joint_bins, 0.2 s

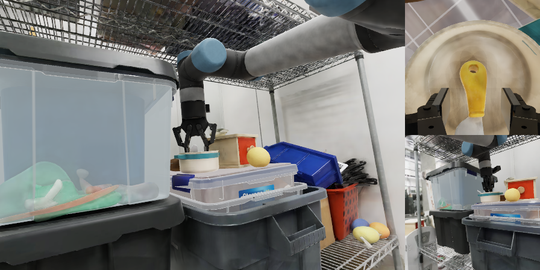R joints -183 -41 28 -82 -93 32, 831 71 306, 9 -6 -99, -57 -82 0, 44. Camera 276 345 287, 88 -47 12, -46 -88 -8

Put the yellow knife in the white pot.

132 110 157 95 113 129 133
